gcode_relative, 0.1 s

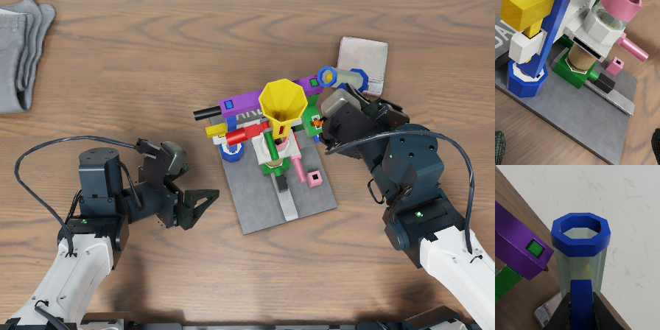R 375 -122 248, 93 30 -21, 36 -62 69, 12. L 270 124 118, 44 -77 -46, -66 -63 41, 90. Camera 22 38 925, 33 0 -95, 0 -100 0

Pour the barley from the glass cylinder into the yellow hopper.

T1 G91 G1 X-3.4 Y5.1 Z3.2 A-1.0 B-0.2 C0.9 S0.0
T2 G91 G1 X0.0 Y0.0 Z0.0 A0.0 B0.0 C0.0 S90.9
